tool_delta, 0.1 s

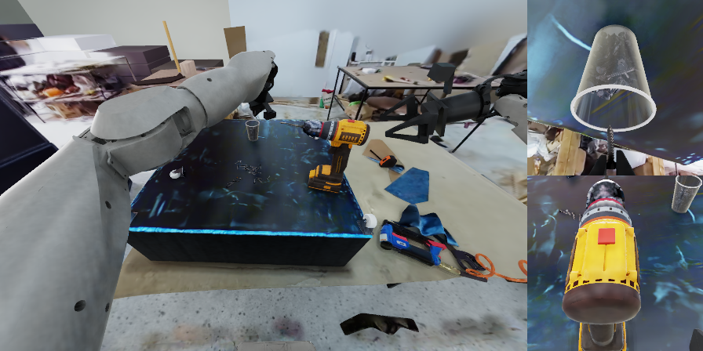R 317 200 397, -85 44 30, 33 0 94, 89. L -40 304 712, -22 89 39, -85 2 -53, 6. Base. Head 0 43. Camera 450, -1 69 72, 100 1 0

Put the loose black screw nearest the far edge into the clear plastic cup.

R500500500500500500501 L501500508498498501494 B500500500
